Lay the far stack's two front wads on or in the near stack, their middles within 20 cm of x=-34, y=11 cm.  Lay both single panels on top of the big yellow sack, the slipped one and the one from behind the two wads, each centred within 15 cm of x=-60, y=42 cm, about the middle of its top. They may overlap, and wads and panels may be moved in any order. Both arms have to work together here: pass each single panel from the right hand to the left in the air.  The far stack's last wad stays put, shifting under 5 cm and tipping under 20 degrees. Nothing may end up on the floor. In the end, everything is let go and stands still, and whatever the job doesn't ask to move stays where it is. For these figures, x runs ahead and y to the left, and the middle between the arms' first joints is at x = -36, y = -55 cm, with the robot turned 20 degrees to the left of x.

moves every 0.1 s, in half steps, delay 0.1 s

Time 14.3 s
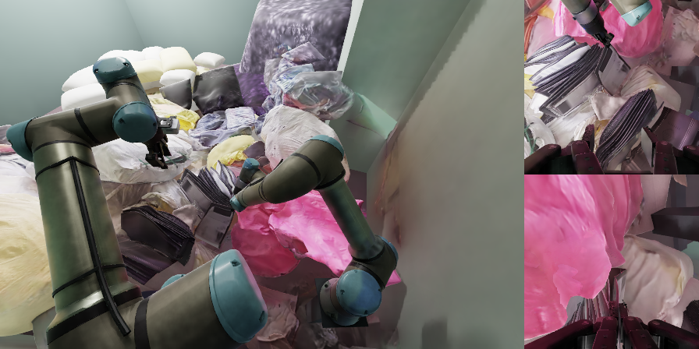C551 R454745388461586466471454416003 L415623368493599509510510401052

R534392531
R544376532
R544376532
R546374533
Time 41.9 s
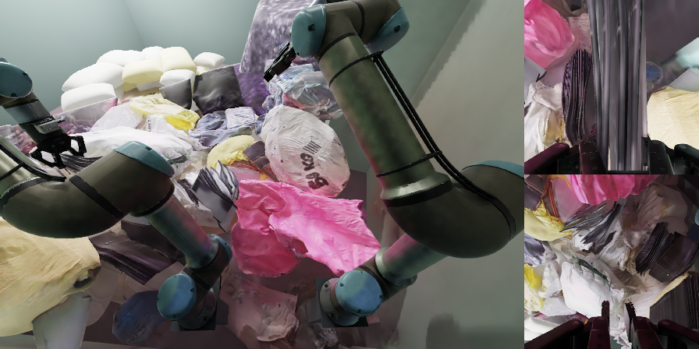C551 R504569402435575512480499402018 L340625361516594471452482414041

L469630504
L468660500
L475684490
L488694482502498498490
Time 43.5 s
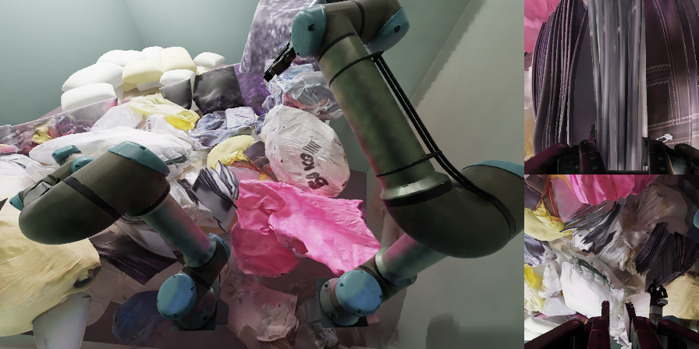C551 R504569402435575512480499402018 L339694355517595473453483413041

L498506500
L500506500
L500506498
L500506498
L500506498
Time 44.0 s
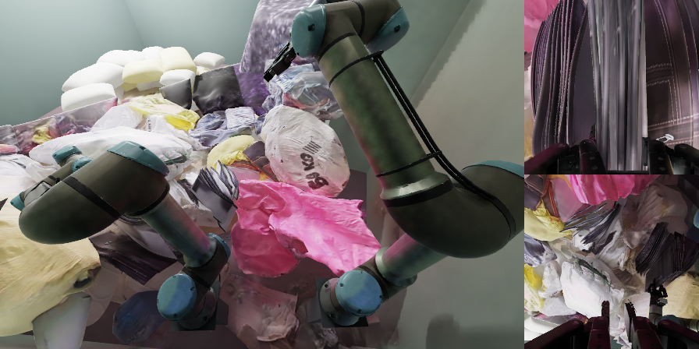C551 R504569402435575512480499402018 L339695354517595473453483413041

L500506500
L500506500
L500506500
L500506500
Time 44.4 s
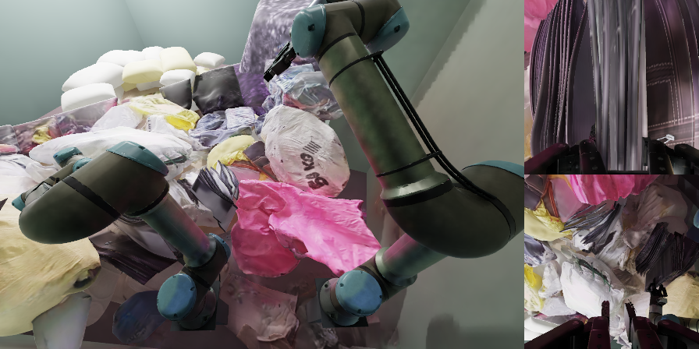C551 R504569402435575512480499402018 L339695354517595473453483413041

L500506498
L500506500
L500506500
L500506500
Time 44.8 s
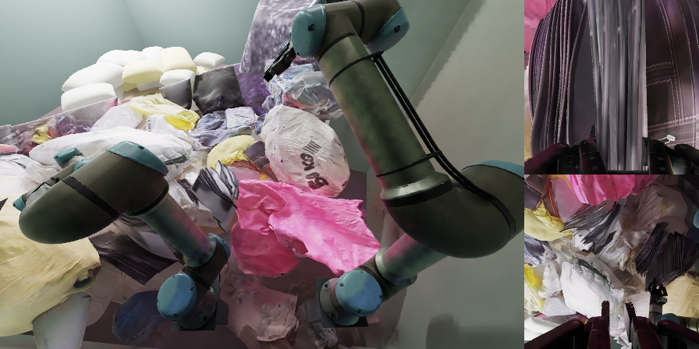C551 R504569402435575512480499402018 L339696354517595473453483413041

L500508500
L500508500
L500506500
hold
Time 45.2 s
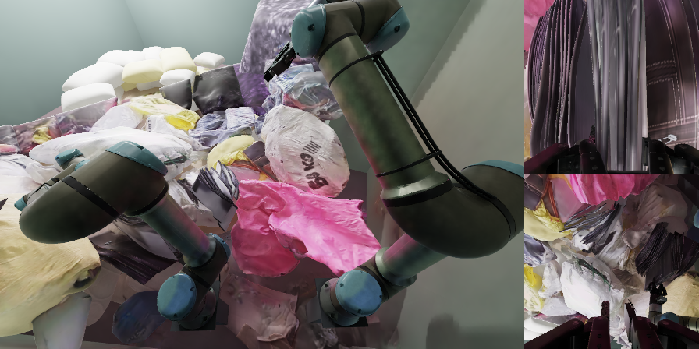C551 R504569402435575512480499402018 L339697354516595473453483413041

hold
hold
L502500498502500500529
L500498498502500500529
L500496498502500500529
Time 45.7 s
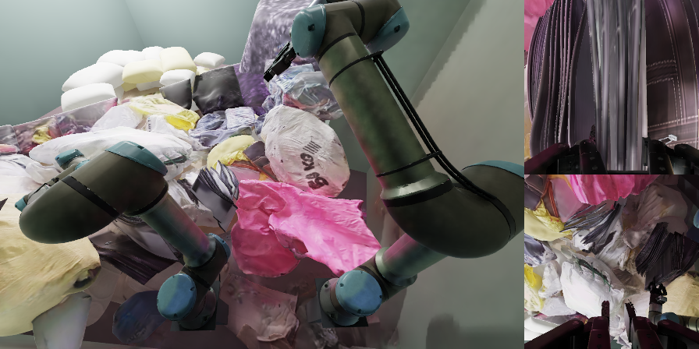C551 R504569402435575512480499402018 L339698354516595473453484413044

L500494502500500500523
L495468509500500502509
L489440519
L487420524
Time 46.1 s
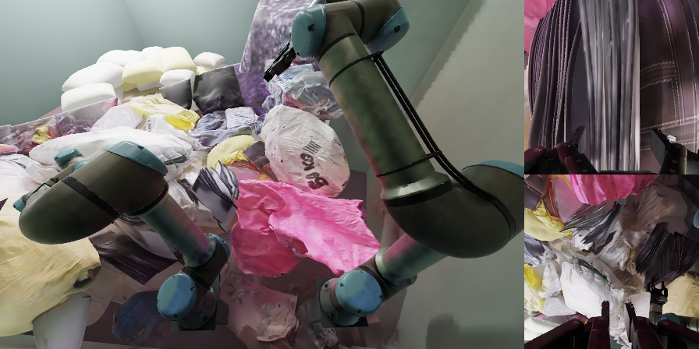C551 R504569402435575512480499402018 L339695354517595473453484413070

L488418527
L510418532502498498483
L531414541502496498483
L566416548503494496483
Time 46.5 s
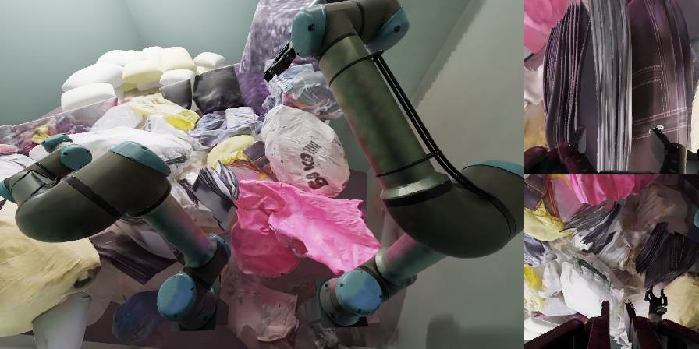C551 R504569402435575512480499402018 L338681359517595473453484413061

L583418554503492496500
L597422554505490495500
L595422556505490495500
L596422554505492495500
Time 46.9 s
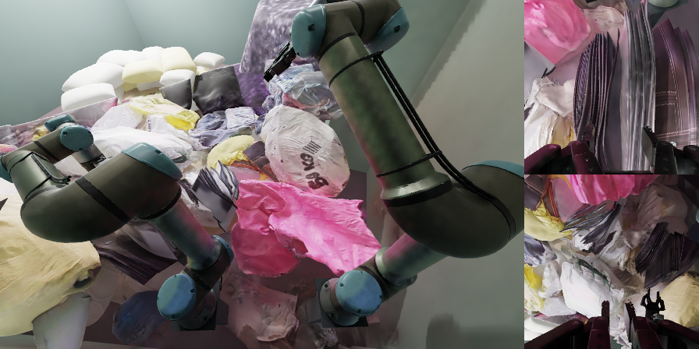C551 R504569402435575512480499402018 L353667368522595476458487410052

L595420556503492494500
L597420556505492495500
L597422556505490495500
L597422554505490497500
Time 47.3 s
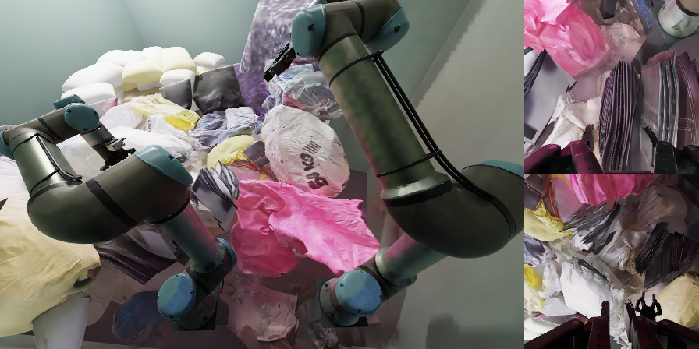C551 R504569402435575512480499402018 L370654378527594479462490408052

L597422554503490496500
L597422554503492494500
L597422554505492495500
L596424554505492495500
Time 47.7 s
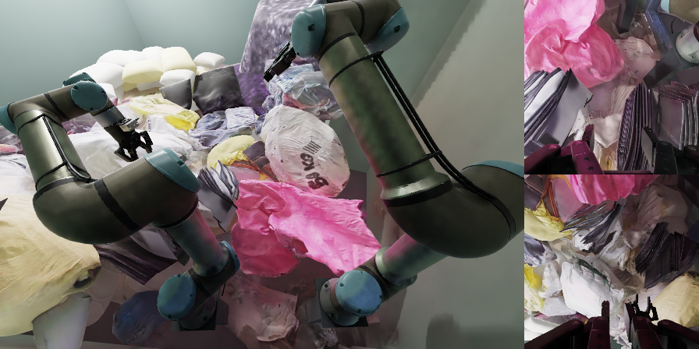C551 R504569402435575512480499402018 L387640387531594483467493406052

L597424554503490494500
L597424554503490494500
L597424554503490494500
L597424554505492495500
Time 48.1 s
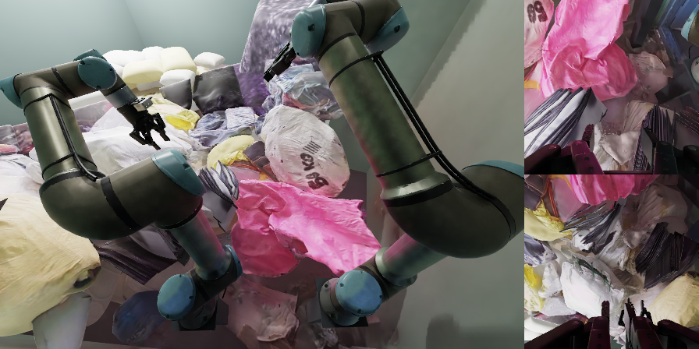C551 R504569402435575512480499402018 L404627397535593486473496404052

L597424554503492494500
L597426554503492494500
L597426554503492494500
L564452535503494494500
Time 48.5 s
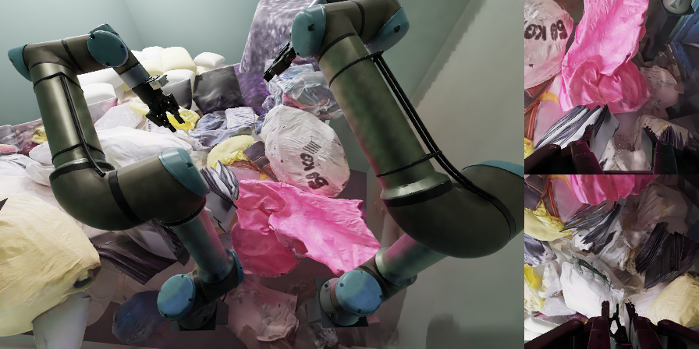C551 R504569402435575512480499402018 L421613406539592490478499402052

L530478514
hold
hold
hold
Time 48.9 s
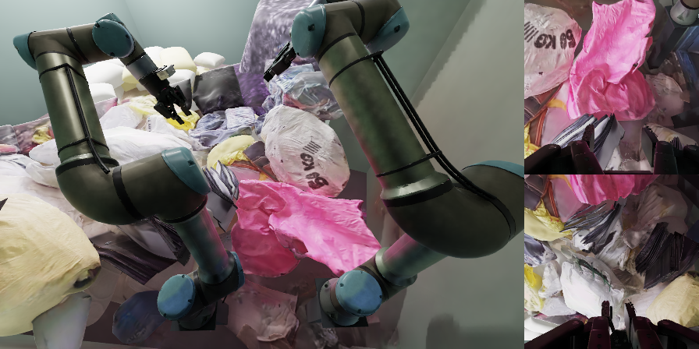C551 R504569402435575512480499402018 L427609409541591491480500402052

hold
R493508509498500500500
R476526529492504499500
R449556560484510500500
R423588588478516499500
R400622611472522500500
R380654625466526497500
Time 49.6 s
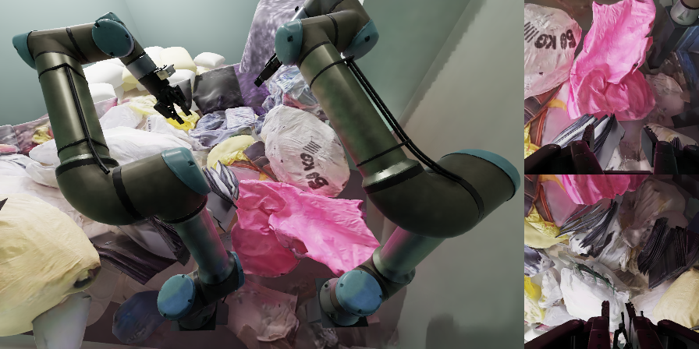C551 R494580414436576509474489404018 L427609409541591492480500402052

R365686629460530496500
R356716623456532494500
R351742613456534494500
R404662569472522496500
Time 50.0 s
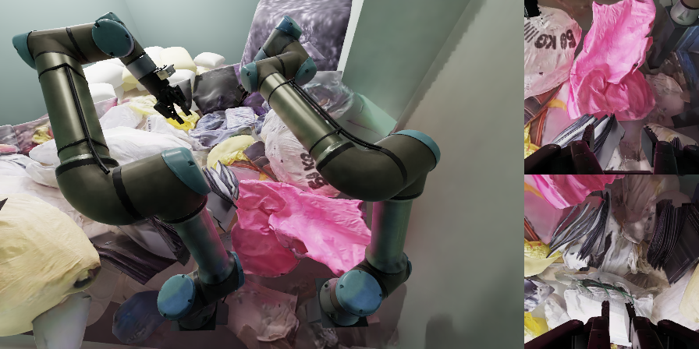C551 R470614436438579501456467416018 L427609409541591492480500402052

R405674557472522496500
R400698551469526494500
R411680542471522494500
R419678529473522492500
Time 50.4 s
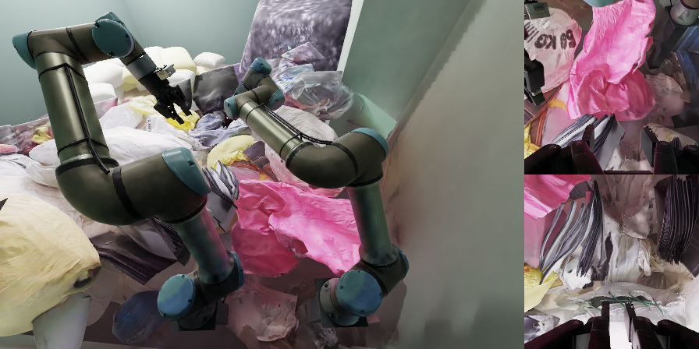C551 R451649447441581495443454433018 L427609409541591492480500402052

R420690521475524492500
R400758520465532489500
R421730505471526490500
R440696498475522490500
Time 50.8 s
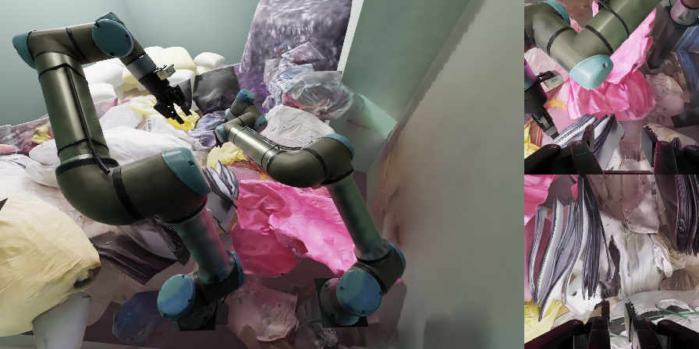C551 R437685451444582490431447451018 L427609409541591492480500402052

R457646492481516491500
R475592494489512494500
R488540496494504497500
R496512499
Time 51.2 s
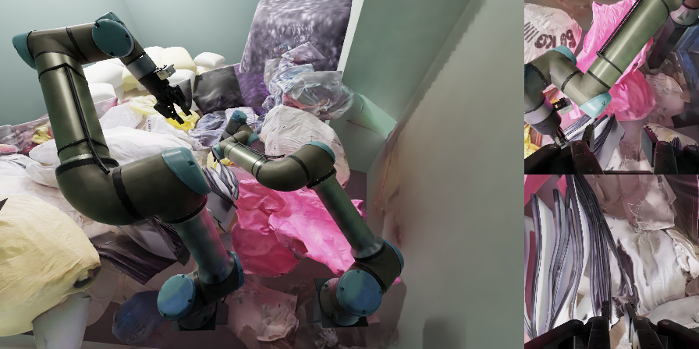C551 R429709450447583486424445464018 L427609409541591492480500402052

hold
hold
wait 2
R491520507502500498500
R469568522505502491500
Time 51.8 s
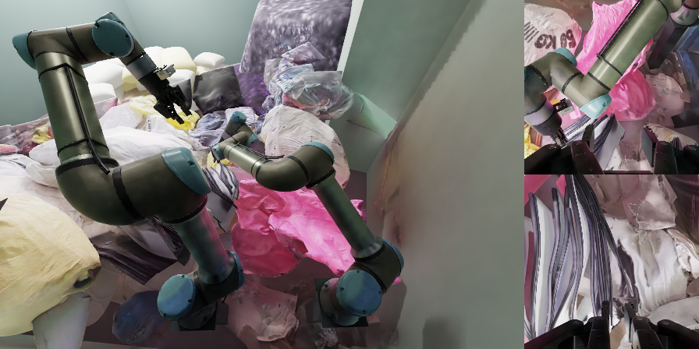C551 R429710450447583485424445464018 L427609409541591492480500402052

R441628534508502483500
R428666536509502477500
R436666527509502479500
R458622514506502485500
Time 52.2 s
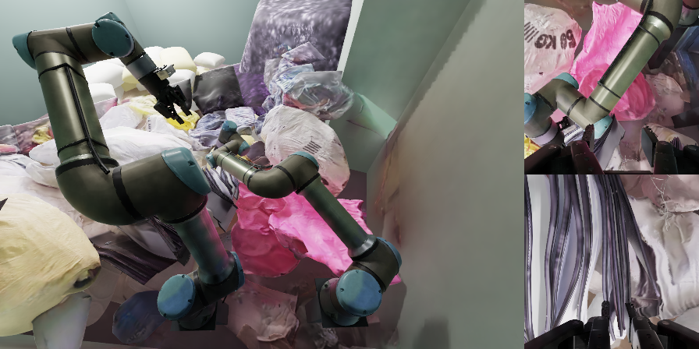C551 R419732455455589490419455463018 L427609409541591492480500402052

R481562503503502492500
R496516499
hold
R498496502
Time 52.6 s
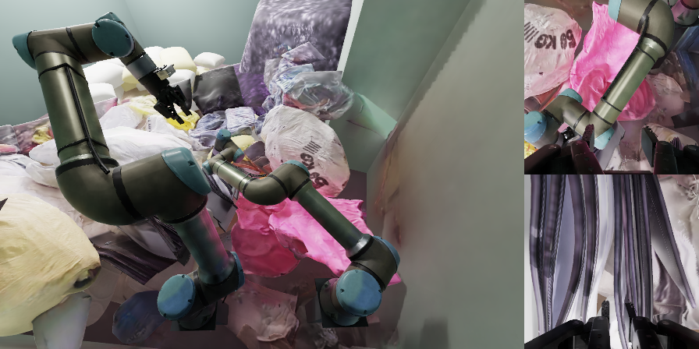C551 R416744456460591492416460463018 L427609409541591492480500402052

R498496502
hold
hold
hold
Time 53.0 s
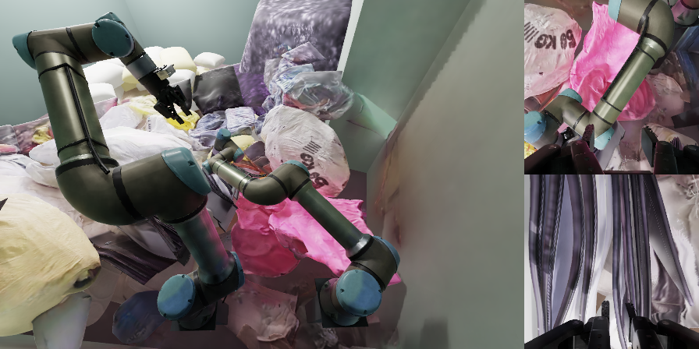C551 R415743457460591493416460463018 L427609409541591492480500402052

R498508500
R494514499
R492518499
R492516499
R494514499
R494514499
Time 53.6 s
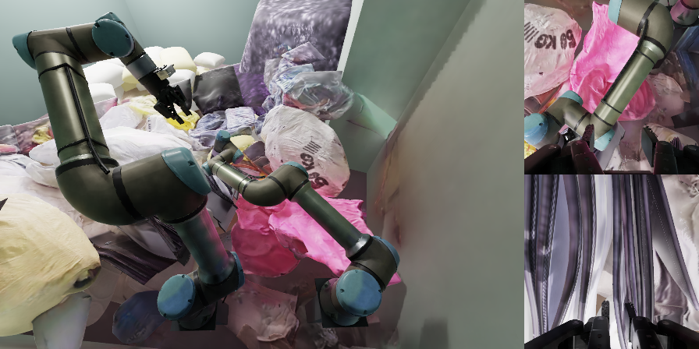C551 R414746456460591493416460463018 L427609409541591492480500402052

R494512501
R494512501
R494510501
R496510499
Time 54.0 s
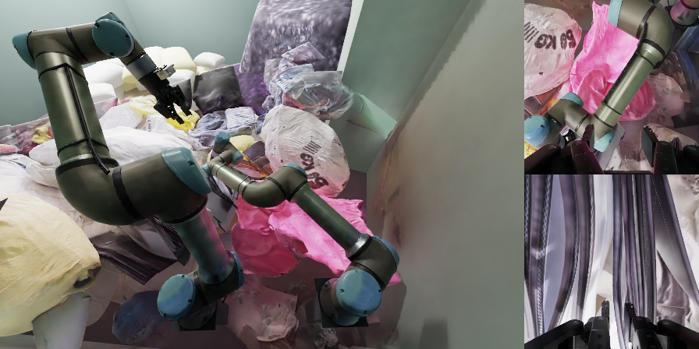C551 R413748456460591493416460463018 L427609409541591492480500402052

R496508499
R498508500
R498506500
R498506500
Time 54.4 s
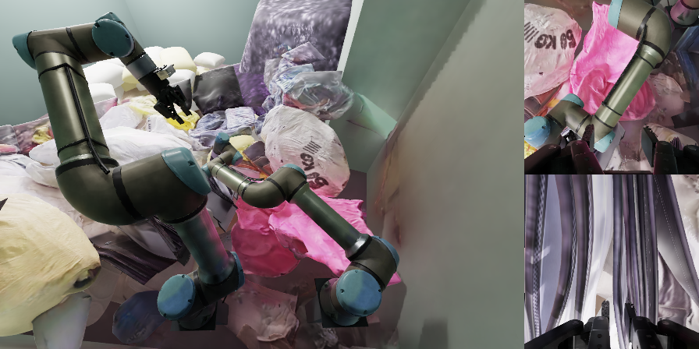C551 R413750456460591493416460463018 L427609409541591492480500402052

R496506499
R496506499
R496506501
R498506500
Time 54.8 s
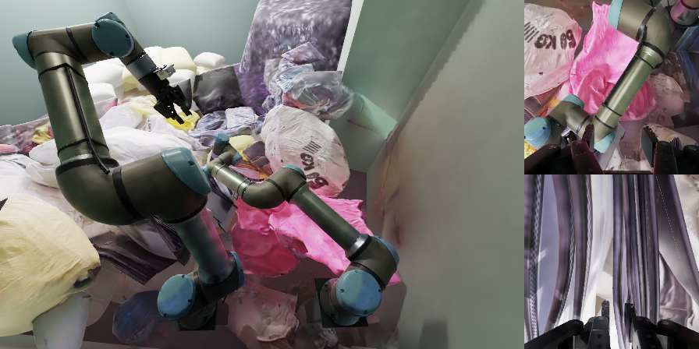C551 R412751456460591493416460463018 L427609409541591492480500402052

R498506500
R498506500
R496502501
R498506500
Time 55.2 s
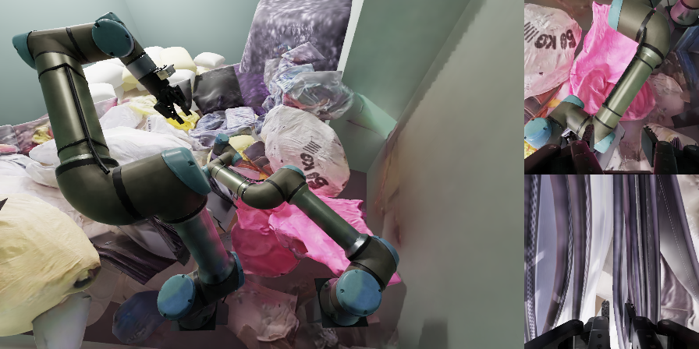C551 R412751456460591493416460463018 L427609409541591492480500402052

R498504500498498500483
R498506500498498500483
R500504500500498500484
R502506498500500500493
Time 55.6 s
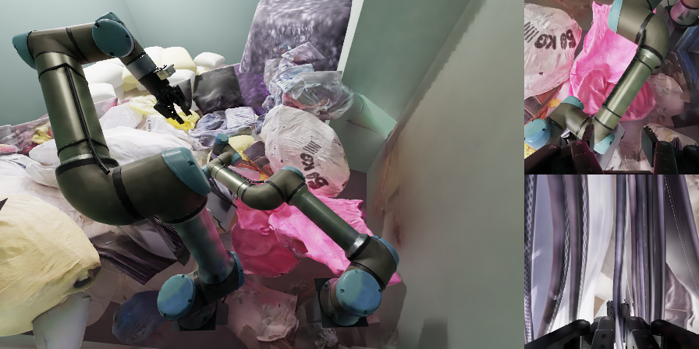C551 R411752456460591492417460462008 L427609409541591492480500402052

R504504499500500498493
R502504498500500498493
R502504498
hold
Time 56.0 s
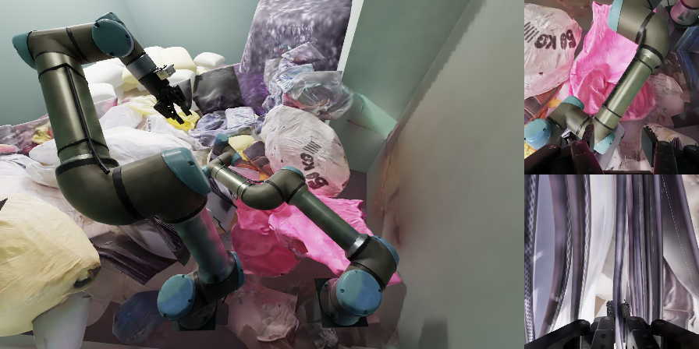C551 R411752456460591492416460462008 L427609409541591492480500402052

hold
R508484501
R516466504
R521448509
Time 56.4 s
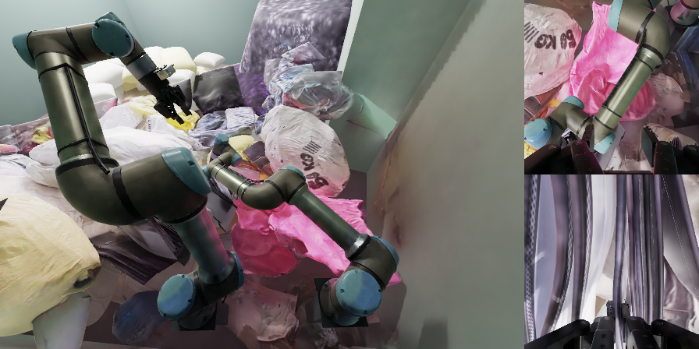C551 R412751456460592492416461462008 L427609409541591492480500402052

R522442513
R526428516500500502495
R532418517500500502495
R541392522500500502494
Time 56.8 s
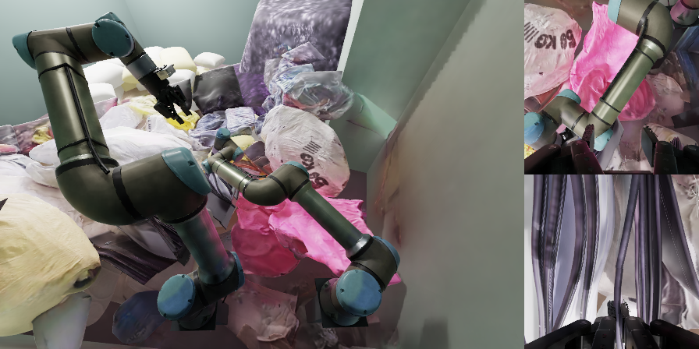C551 R416741458460591492416460462006 L427609409541591492480500402052

R547380523
R551368523
R552370521502498500494
R551368511508494503495
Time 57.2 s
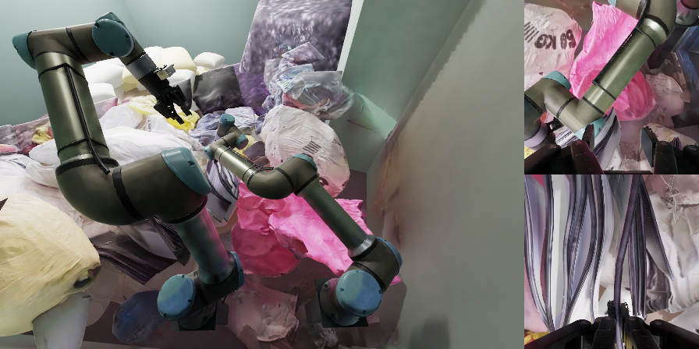C551 R424721461460591492416460462006 L427609409541591492480500402052

R548366503513490506495
R546364488521484511495
R543366480525480512494
R543368470528476514495
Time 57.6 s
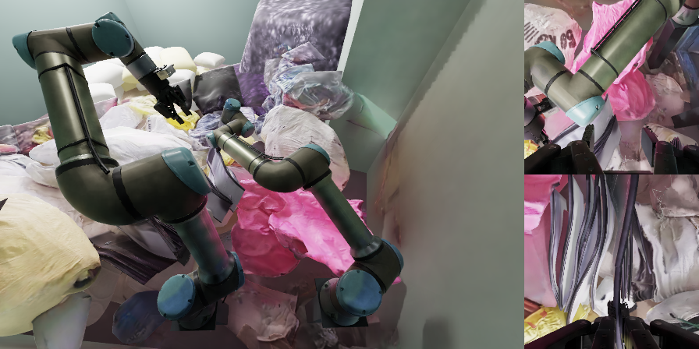C551 R433699461457590496421461453006 L427609409541591492480500402052

R541368467530474514495
R540372457530472514495
R537374449532472515495
R534382432532472515495
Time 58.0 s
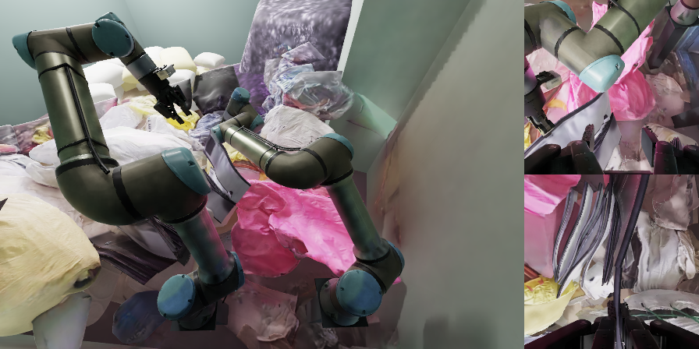C551 R440676454450586505434465434006 L427609409541591492480500402052

R531390422532472517494
R525398407530472516495
R524404402530472516495
R522406398530472514495
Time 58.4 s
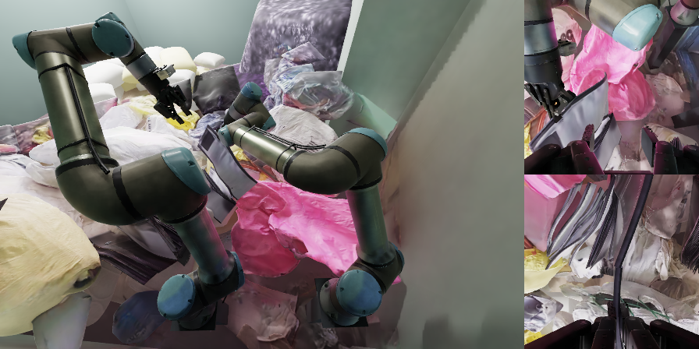C551 R445658440440580511449474418006 L427609409541591492480500402052

R522408398532472515495
R522408398530474514495
R522408398530474514495
R522408398530474514495
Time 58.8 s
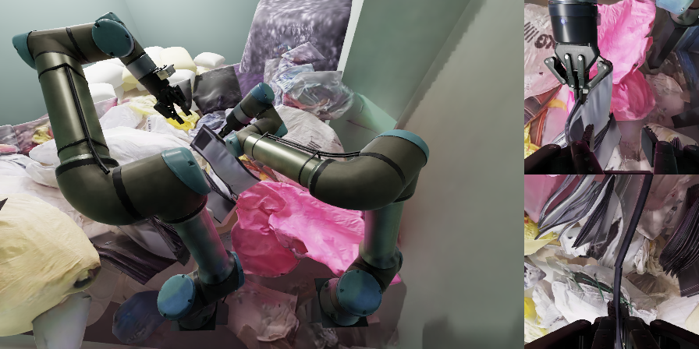C551 R449642421432571515466487407006 L427609409541591492480500402052

R523408396532472515495
R513440433521482511495
R506472471509492505495
hold
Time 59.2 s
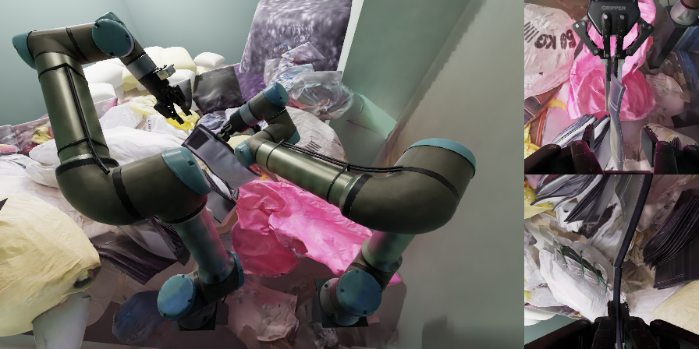C551 R453629406424564515480500402006 L427609409541591492480500402052

hold
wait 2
R490474503503500510495
R479450505505500521495
R471432508506500529495
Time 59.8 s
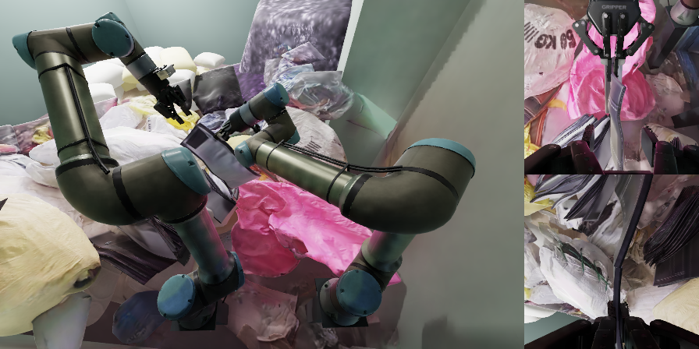C551 R452627406422561516480500402006 L427609409541591492480500402052

R470432510506500531495
R470432510506500531495
R470432510506500531495
R481456505503500519495
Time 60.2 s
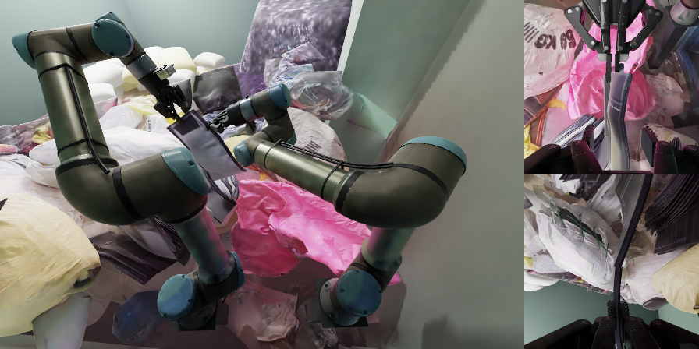C551 R446615408412544518480500402006 L427609409541591492480500402052

R494482503501500508495
hold
hold
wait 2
L500500500500500500460
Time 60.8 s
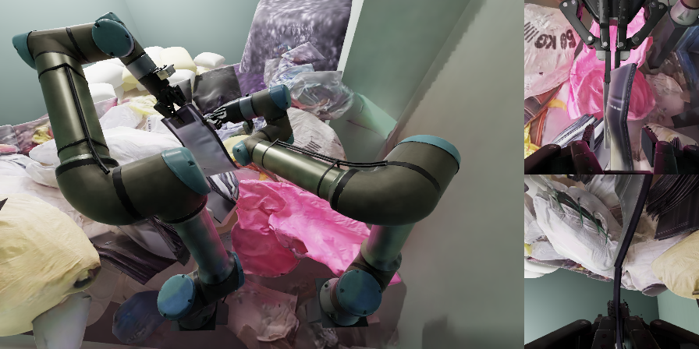C551 R444611408410539518480500402006 L427609409541591492480500402052

L500498500500500500460
L500498500500500500460
L500498500500500500464
L500502502500500500480
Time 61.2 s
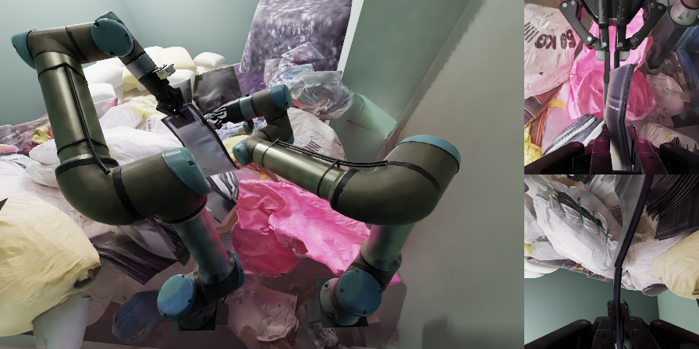C551 R445611408410539518480500402006 L427609409541591492480500402016

L500502502500500500487
L500502500500500500488
L500502500500500500489
L500502500500500500489
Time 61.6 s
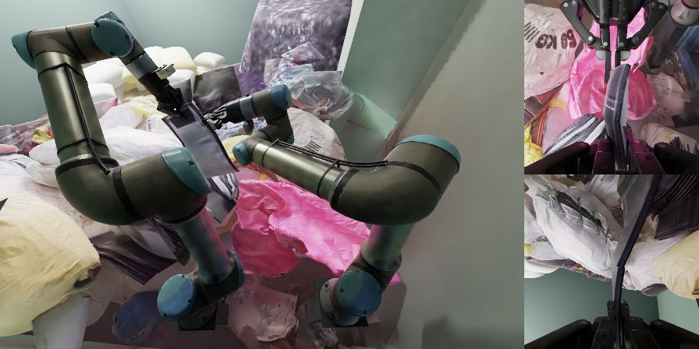C551 R445611408410539518480499402006 L427609409541591492480500402011

hold
hold
R500496500500500500525 L500498498
R500494500500500500525 L500498498
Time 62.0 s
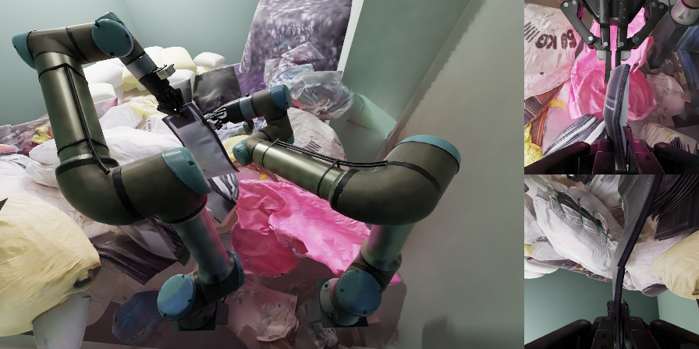C551 R445611408410539518480499402006 L427609409541591492480500402011

R500494500500500500525 L500496498
R500500500500500500513 L500496500500500500493
R518486499500496498500 L480478501509490509494
R537470495501494496500 L459462502518480519494
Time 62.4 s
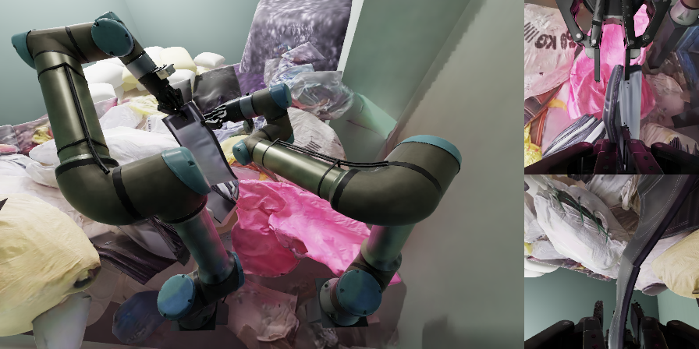C551 R445610408410539518480500402031 L427608409540591492480500402006

R553458493499492496500 L443450502522470527494
R554458491499492496500 L443448500523470525494
R553458493499490496500 L443450500523470525494
R553456493501490496500 L443450500525470526494
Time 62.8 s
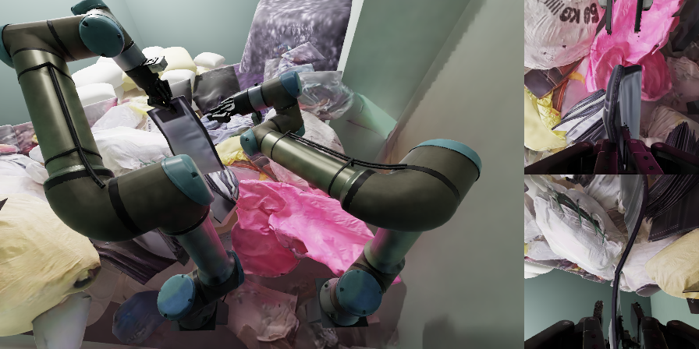C551 R453603407410541514485500401031 L418600410526596510496511401006

R553456493499490496500 L443450500525470526494
R553458493498492498500 L443448500523470525494
R553458493499492496500 L443448500523472525494
R553458493501492496500 L445448500523470525494
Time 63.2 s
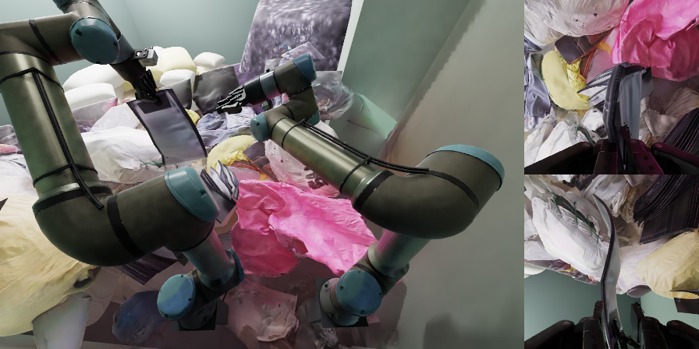C551 R463595406410543508491500400031 L407592410507596527511526404006

R553456493501490496500 L443450500525470526494
R553458493498490498500 L443448500523470525494
R553458493498490498500 L443448500523472525494
R553456493499492496500 L444448498523472525494
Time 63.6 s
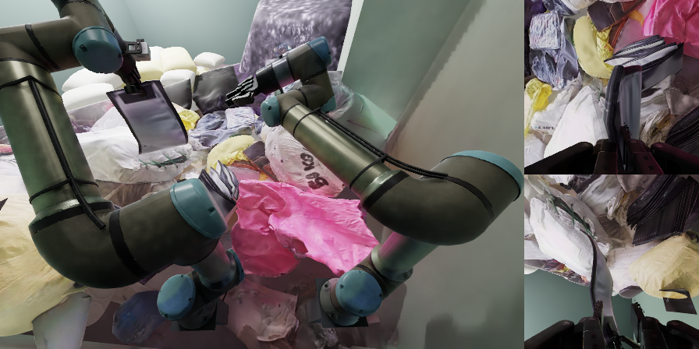C551 R472587404411545503497500400031 L397583410486591540523542412006

R553456493501492496500 L446448499525472526494
R553458493499492496500 L446448499525470526494
R553458493499490496500 L445446500523470525494
R553458493499490496500 L446448499523470525494
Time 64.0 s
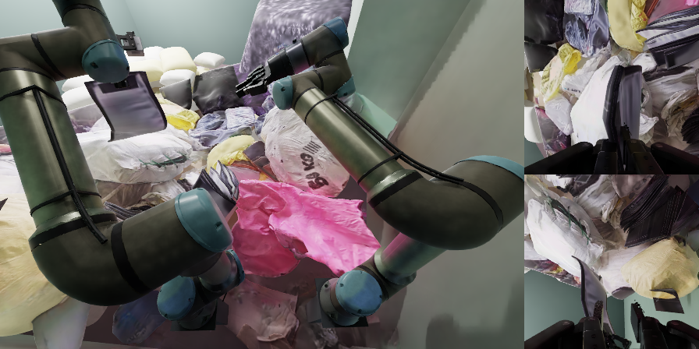C551 R482579403412547498502500400031 L387574410464580548530559425006

R535474497 L468466500514482516494
R514492500 L488484498507492507494
R500504502 L504496501
R500504502
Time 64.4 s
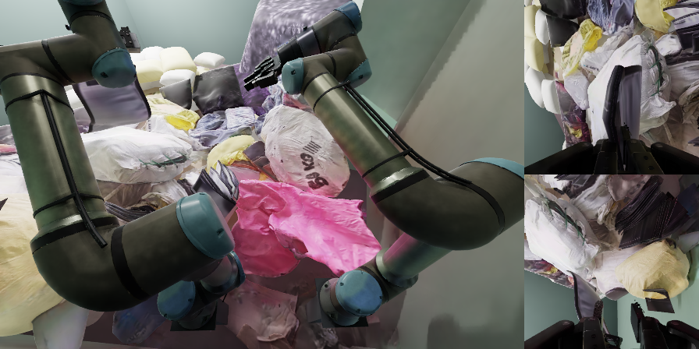C551 R488574402413548495506500400031 L381569410452572549532567433006

R500504502
R500504502
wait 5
L492500501
L468502500506496499494
L432504495512490500494
